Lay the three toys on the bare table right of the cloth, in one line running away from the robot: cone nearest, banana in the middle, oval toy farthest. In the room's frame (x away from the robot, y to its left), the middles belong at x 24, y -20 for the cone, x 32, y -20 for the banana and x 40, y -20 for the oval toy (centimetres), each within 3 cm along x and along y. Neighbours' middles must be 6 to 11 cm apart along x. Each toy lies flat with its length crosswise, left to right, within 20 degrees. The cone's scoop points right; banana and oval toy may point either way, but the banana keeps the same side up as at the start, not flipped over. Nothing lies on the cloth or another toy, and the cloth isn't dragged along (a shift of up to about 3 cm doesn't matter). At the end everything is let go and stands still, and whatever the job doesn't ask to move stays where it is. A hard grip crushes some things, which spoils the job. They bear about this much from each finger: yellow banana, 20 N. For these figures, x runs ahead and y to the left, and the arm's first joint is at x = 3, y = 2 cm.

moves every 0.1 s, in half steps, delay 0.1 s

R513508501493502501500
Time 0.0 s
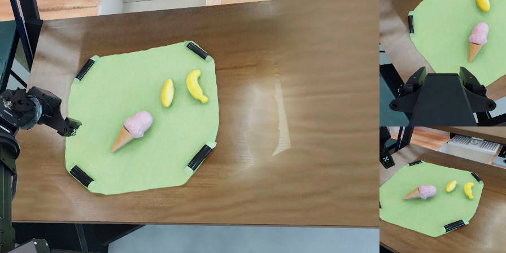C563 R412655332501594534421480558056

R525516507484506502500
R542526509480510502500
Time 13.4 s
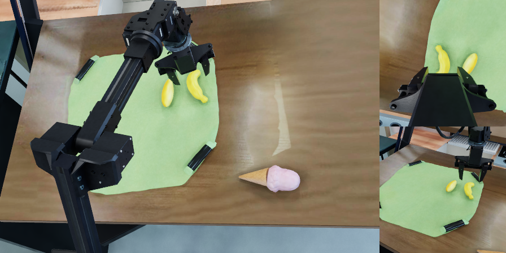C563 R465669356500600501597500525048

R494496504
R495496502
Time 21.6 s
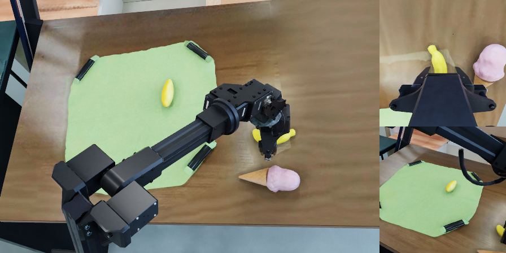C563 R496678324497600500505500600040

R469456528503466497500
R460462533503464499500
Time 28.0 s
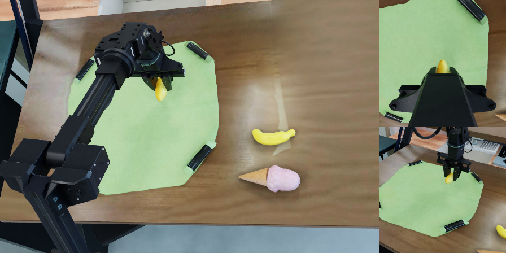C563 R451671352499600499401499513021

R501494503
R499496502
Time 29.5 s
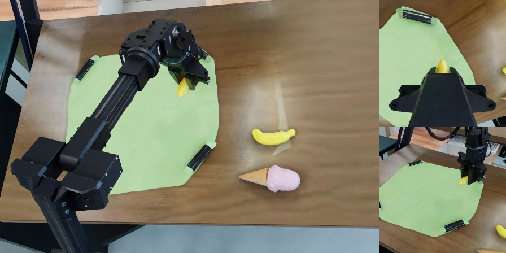C563 R465668351498600502418498557021

R555512489497538501500
R554512486496540500500
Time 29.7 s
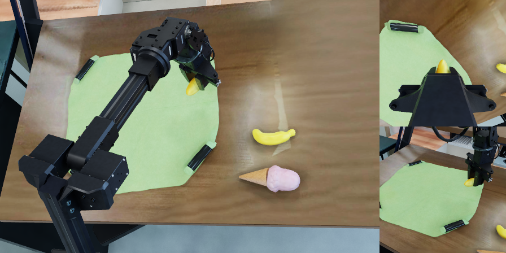C563 R470668350498600502426497567021

R554512486496540498500
R555512489498540499500
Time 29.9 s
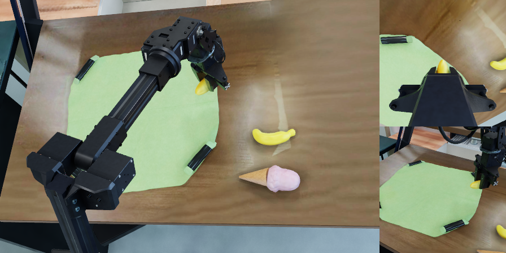C563 R475668349499600502436498577021

R553510488497540501500
R554514486497538501500
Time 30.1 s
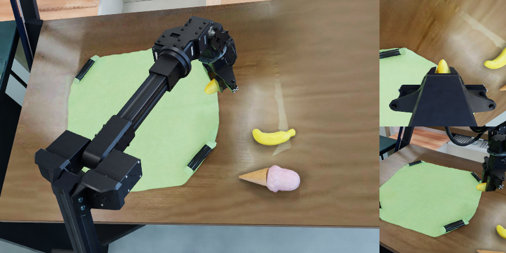C563 R479669349499600502448498585021

R554516486497538501500
R554518486497540501500
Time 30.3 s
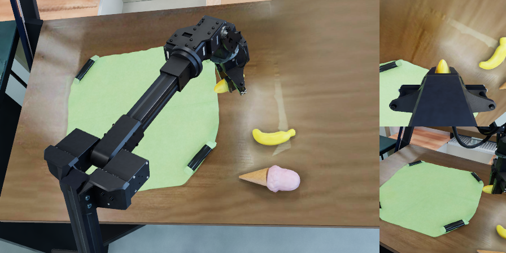C563 R484669348499600503460497591021

R554520486497540501500
R551526487496540500500
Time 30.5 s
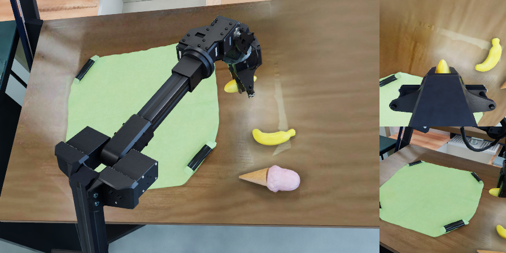C563 R488669348499600503470497595021

R549530486497538501500
R529526488497522503500
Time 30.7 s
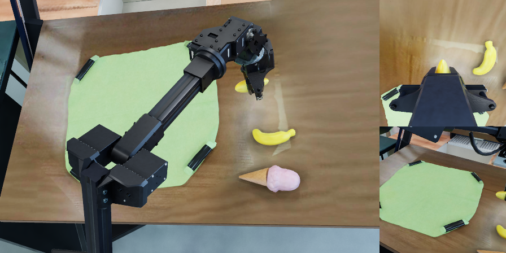C563 R493671347499600503487497599021

R524526491497520501500
R522528494497526501500
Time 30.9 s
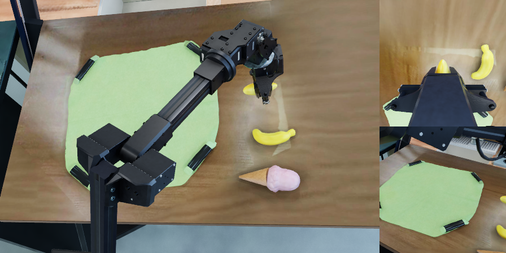C563 R496673346499600502495498600021

R522530494497524501500
R516524494497512501500
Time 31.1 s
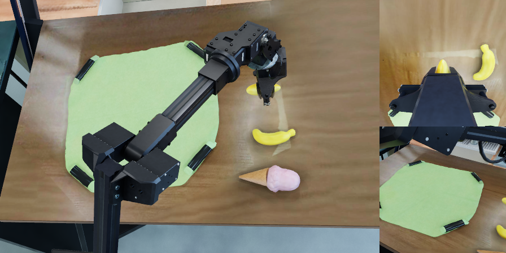C563 R498674346499600502503498600021

R511524494497506501500
R508524497
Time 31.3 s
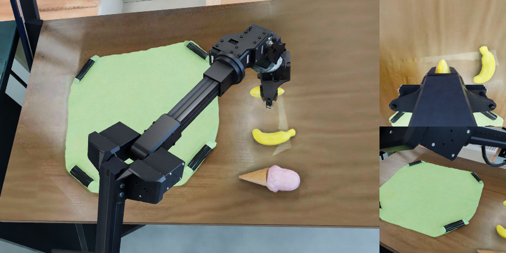C563 R499676346498600501507499600021

R505524498498504499500
R508526497
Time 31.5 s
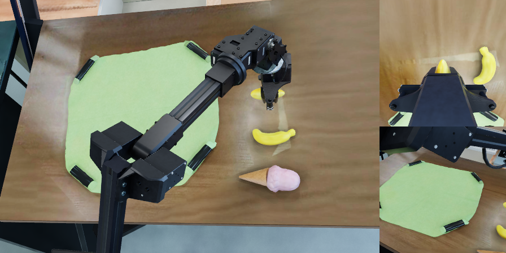C563 R499677345498600501508499600021

R506526496500504500500
R504528495
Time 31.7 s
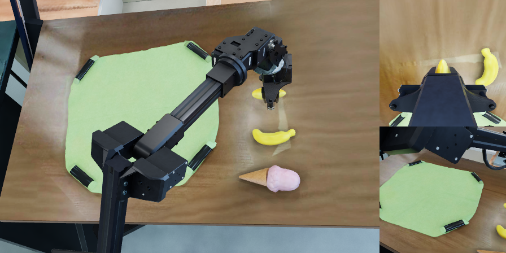C563 R499678346499600501508499600021

R504522495
R502516494
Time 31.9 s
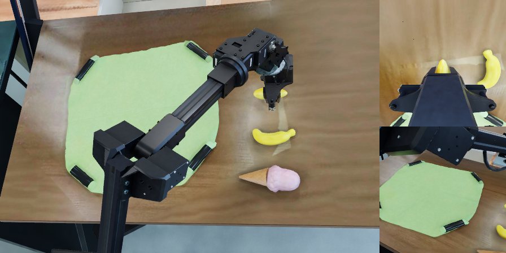C563 R500679346500600502509498600021

R502514496
R502514496
